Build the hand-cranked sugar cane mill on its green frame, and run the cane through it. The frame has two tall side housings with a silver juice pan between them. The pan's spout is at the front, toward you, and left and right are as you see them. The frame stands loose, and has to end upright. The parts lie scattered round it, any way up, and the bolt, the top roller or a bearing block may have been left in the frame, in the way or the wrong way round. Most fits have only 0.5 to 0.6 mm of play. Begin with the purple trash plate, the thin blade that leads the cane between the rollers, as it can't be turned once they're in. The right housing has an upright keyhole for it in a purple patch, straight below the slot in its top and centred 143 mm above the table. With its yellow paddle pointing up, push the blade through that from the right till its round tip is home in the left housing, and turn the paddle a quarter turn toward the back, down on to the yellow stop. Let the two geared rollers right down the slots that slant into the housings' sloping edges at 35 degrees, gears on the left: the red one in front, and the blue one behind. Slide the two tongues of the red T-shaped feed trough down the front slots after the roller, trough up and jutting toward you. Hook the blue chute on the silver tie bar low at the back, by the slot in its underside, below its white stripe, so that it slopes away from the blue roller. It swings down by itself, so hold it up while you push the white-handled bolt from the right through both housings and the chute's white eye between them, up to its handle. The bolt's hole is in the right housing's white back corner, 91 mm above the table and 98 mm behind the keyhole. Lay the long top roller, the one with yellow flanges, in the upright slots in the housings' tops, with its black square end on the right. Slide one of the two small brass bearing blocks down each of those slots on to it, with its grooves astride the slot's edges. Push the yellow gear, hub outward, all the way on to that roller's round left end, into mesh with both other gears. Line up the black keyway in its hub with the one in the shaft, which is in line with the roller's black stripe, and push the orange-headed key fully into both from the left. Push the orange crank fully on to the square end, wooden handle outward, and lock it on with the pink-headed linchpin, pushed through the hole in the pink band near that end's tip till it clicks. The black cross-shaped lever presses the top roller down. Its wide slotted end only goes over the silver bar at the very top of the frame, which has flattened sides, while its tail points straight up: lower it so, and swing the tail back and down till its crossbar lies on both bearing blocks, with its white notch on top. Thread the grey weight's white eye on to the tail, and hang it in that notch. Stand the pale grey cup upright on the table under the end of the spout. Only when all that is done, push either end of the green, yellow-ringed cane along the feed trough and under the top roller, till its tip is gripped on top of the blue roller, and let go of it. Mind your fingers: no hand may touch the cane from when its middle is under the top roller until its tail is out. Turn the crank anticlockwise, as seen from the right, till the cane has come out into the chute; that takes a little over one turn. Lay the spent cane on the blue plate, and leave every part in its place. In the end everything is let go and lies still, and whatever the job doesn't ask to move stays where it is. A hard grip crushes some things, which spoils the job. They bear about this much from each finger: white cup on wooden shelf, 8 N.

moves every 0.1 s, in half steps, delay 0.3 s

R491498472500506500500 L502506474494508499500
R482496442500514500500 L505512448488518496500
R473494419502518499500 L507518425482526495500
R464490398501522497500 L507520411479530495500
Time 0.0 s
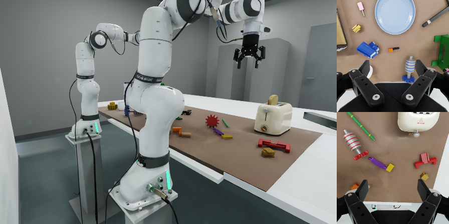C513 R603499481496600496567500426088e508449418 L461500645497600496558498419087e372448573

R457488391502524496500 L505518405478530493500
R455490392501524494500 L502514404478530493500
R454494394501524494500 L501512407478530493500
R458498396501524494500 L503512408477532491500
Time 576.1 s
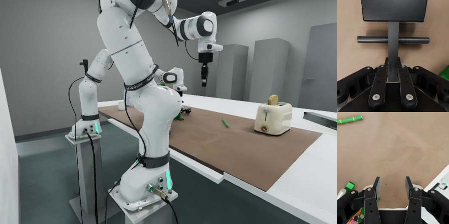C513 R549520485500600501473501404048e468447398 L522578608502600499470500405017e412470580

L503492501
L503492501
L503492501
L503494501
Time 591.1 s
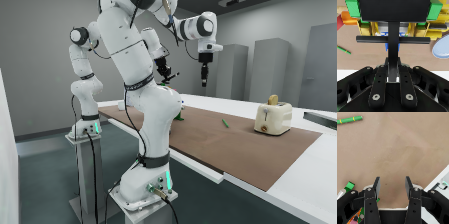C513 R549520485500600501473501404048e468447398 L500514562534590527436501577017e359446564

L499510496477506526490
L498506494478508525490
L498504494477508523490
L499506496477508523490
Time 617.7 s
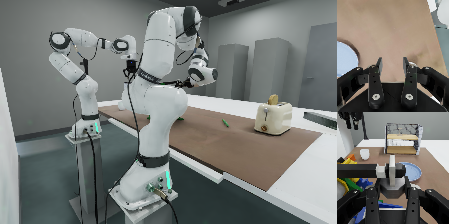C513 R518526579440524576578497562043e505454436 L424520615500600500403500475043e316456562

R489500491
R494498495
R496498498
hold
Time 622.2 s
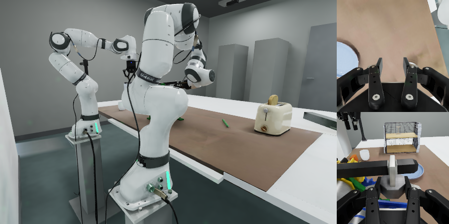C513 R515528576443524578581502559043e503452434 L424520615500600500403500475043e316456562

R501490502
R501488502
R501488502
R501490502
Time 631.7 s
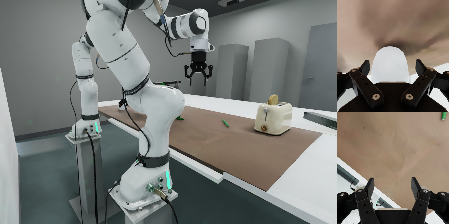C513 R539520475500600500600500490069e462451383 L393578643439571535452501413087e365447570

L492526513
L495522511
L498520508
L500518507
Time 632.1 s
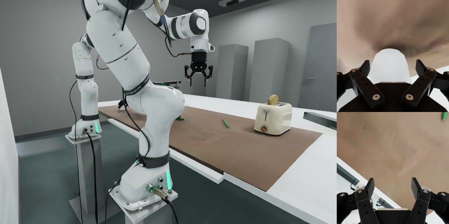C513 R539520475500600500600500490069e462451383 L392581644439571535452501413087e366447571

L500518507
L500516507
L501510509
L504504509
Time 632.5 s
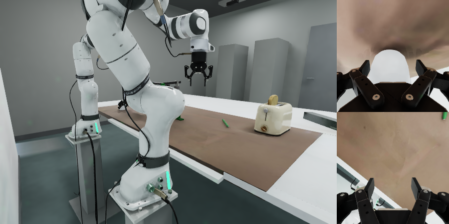C513 R539520475500600500600500490069e462451383 L391582644439571534452501412087e367447571

L506498508
L505496504
L503496501
L501496497
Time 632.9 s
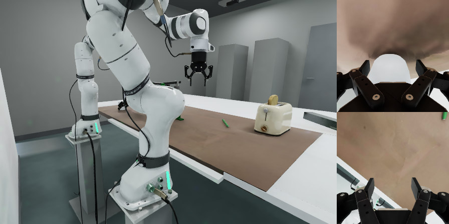C513 R539520475500600500600500490069e462451383 L391584645438571533453500412087e369447573

L499496496
L499496496
L499496496
L498496497
L498496497
L498496497
L498496497
L498496497
L498496497
L496496498
L498496497
L499498498
hold
L499498498500498500483
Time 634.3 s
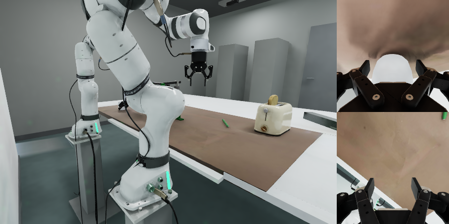C513 R539520475500600500600500490069e462451383 L391584645438571534453501412087e370448573

L499498498500498500483
L499498498499498498484
hold
hold
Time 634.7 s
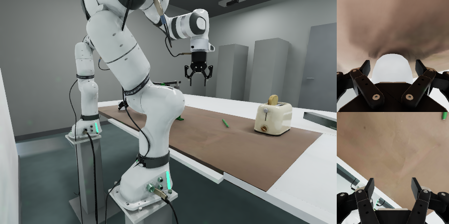C513 R539520475500600500600500490069e462451383 L391583645438571534453500412078e370448573

hold
L499502496
L499504496
L499504496
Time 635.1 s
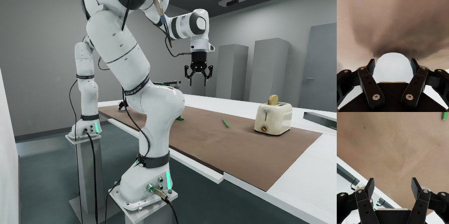C513 R539520475500600500600500490069e462451383 L391583645438571534453501412070e369448573

L499504496
L499502496
hold
hold
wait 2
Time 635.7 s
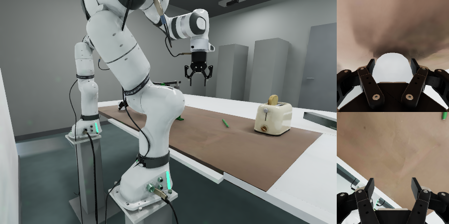C513 R539520475500600500600500490069e462451383 L391583645438571533454501411070e369448573

L501484502
L501468502
L501434502
L500406500
L501418502
L506442501
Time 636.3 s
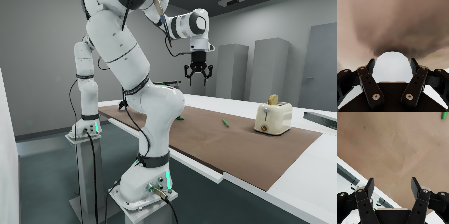C513 R539520475500600500600500490069e462451383 L391582645438571533454501411070e367447572

L504470499
L502492496
L502500496
L502502496499502506500
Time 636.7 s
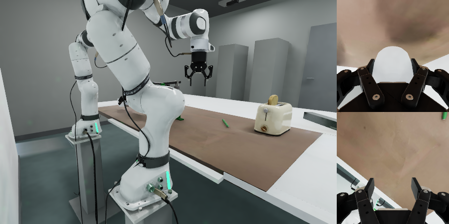C513 R539520475500600500600500490069e462451383 L391572645439572533455502411070e360446567

L503500498
L504500499
L506502501
L504502502
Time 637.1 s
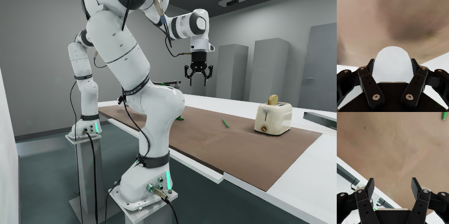C513 R539520475500600500600500490069e462451383 L391571645439572533454501411070e359446566

L504502502
L503502505
L503502505
L503502505
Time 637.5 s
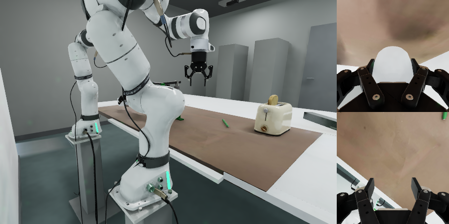C513 R539520475500600500600500490069e462451383 L391570644438571533453501412070e359446566

L503502505
hold
hold
hold
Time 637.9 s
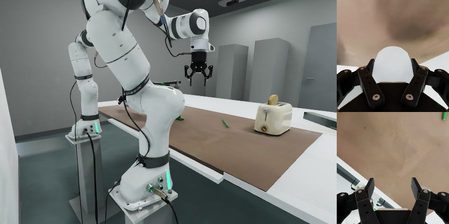C513 R539520475500600500600500490069e462451383 L391571645438571533453500412070e360446566

hold
hold
hold
L514496474502512499500
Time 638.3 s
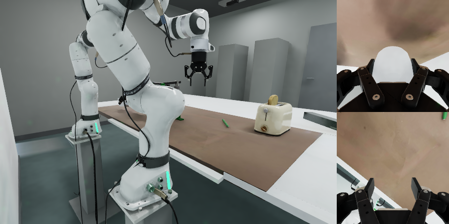C513 R539520475500600500600500490069e462451383 L392571645438571533453500412070e361446567

L527494447502524499500
L535494430504532499500
L537490416503538498500
L535484410507540495500
L529480415507538495500
L528480413507538493500
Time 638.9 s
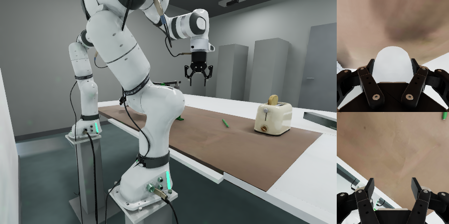C513 R539520475500600500600500490069e462451383 L397572640440570538445499416070e360446565

L528480413505538494500
L525482420505536494500
L527484419505538494500
L528484418504540495500
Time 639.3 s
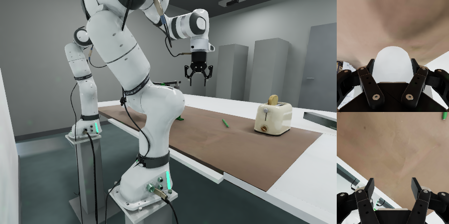C513 R539520475500600500600500490069e462451383 L404571628448569550430500428070e355446560

L524484423504538495500
L527484423504540495500
L529484422502542496500
L526486429502540496500
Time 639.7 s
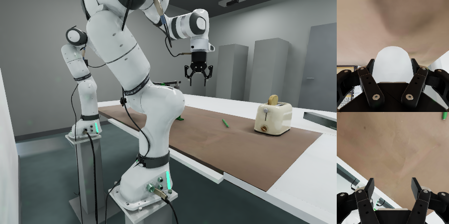C513 R539520475500600500600500490069e462451383 L410570615459569559419501442070e348446557

L529486426502542496500
L531488425502542496500
L530488431502540496500
L531490428501540497500
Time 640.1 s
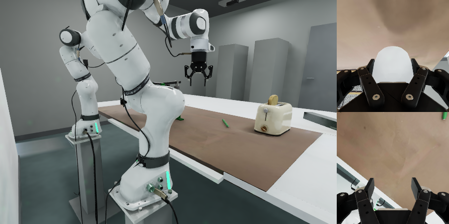C513 R539520475500600500600500490069e462451383 L417569603470569566409502458070e343447555

L534492426501542497500
L533492431499540496500
L536492429499542496500e464508510
L539490427499542496500e469506512
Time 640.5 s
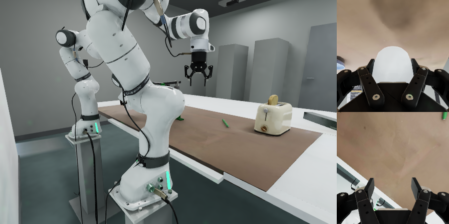C513 R539520475500600500600500490069e462451383 L422568591483568571403502475070e341447555

L538490432499540496500
L545490431499542496500
L549490427501544497500
L548492433501542497500
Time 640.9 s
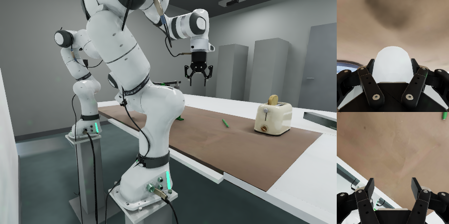C513 R539520475500600500600500490069e462451383 L428568580496568573400502493070e340448556

L552494430503544498500
L555498428503544498500
L554500434503542498500
L556504430504544499500
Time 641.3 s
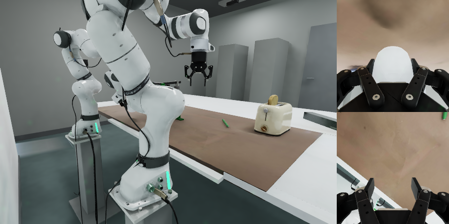C513 R539520475500600500600500490069e462451383 L433567568509570571401502511070e339448557

L558508426504546499500
L556510430504544499500
L557516424503544501500
L558518422503544501500
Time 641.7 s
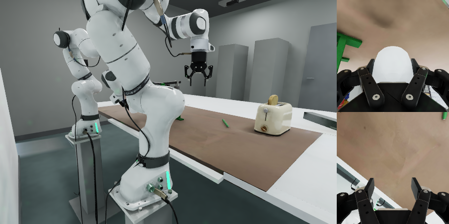C513 R539520475500600500600500490069e462451383 L439567557523570568404503529070e340447556

L556518425503542501500
L554526424504544502500
L555532421504544502500
L553536422504544502500
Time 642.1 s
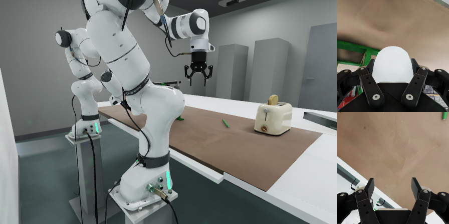C513 R539520475500600500600500490069e462451383 L445568547534570563411503545070e344447555

L551540426501540502500
L547542434501536502500
L544540443500530500500
L538536452499524498500
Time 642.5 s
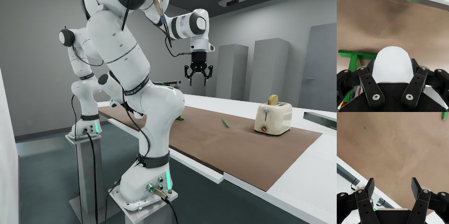C513 R539520475500600500600500490069e462451383 L452571536544570556421501561070e352446553

L533532460498520497500
L525522473496516498500
L524518486496512498500
L525512495498510497500
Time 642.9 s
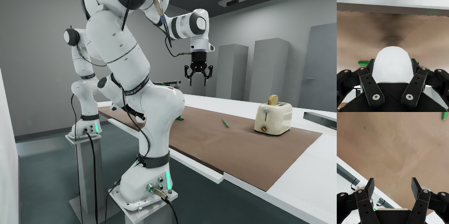C513 R539520475500600500600500490069e462451383 L457576527551570550431499573070e361447551

L529510500497510495500
L530510501497510495500
L530512501496508498500
L528514502496508498500
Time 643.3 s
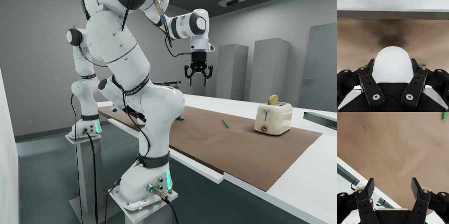C513 R539520475500600500600500490069e462451383 L460578525553570548434498575070e365447550

L524514500496508498500
L519512499496508498500
L514510500496506498500
L512508499498506497500
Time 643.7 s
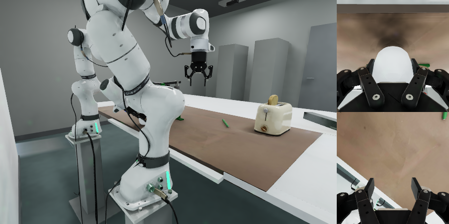C513 R539520475500600500600500490069e462451383 L462578525554570547436499576070e367447550

L512506499498506497500
L512506499498506497500
L507508500496504498500
L504506499
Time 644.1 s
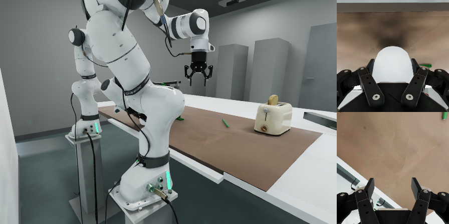C513 R539520475500600500600500490069e462451383 L463579525554570546436499577070e368447550

hold
hold
hold
hold
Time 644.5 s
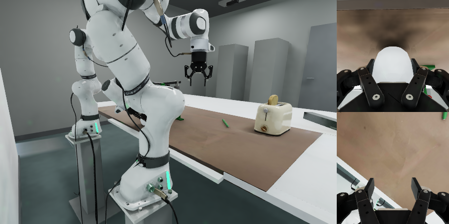C513 R539520475500600500600500490069e462451383 L465580525555571544437500578070e369447550

hold
hold
L498498504
L498498504
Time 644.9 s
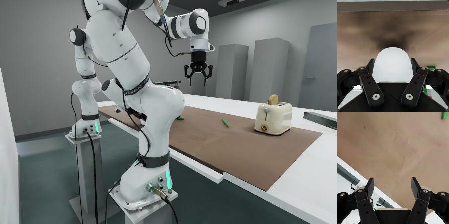C513 R539520475500600500600500490069e462451383 L465580525556571544438501578070e369448550

L498498504
L498498504
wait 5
L500496500
L500496500
L500496500
L501500502
L504504502
L506508505
L506512505
L505512504
L504512502
